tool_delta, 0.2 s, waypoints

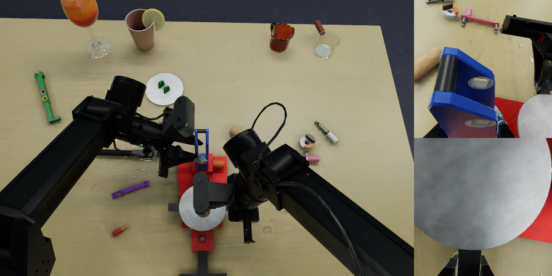R 55 705 172, -25 97 -1, -1 1 100, 16. L -19 663 279, 87 49 -10, 1 -21 -98, 36. Camera 746, 0 91 42, 100 0 0

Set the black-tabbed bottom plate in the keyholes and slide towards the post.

R499501505500500500484 L500500500500500500464
